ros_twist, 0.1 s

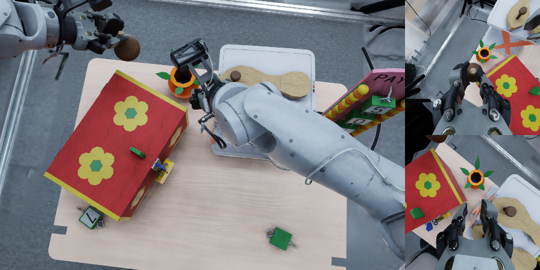R 512 35 234, 46 39 -80, 63 -78 -2, 30. L 601 228 277, 39 -66 -64, -86 -50 0, 15. Camera 230 0 943, 24 3 -97, 12 -99 0

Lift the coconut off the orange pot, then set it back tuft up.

right_twist: {linear: {x: -0.053, y: -0.087, z: 0.033}, angular: {x: 0.06, y: 0.02, z: 0.17}}
right_gripper: {position: 0.031}
left_twist: {linear: {x: 0.015, y: -0.074, z: -0.042}, angular: {x: 0.02, y: -0.02, z: 0.04}}
left_gripper: {position: 0.003}
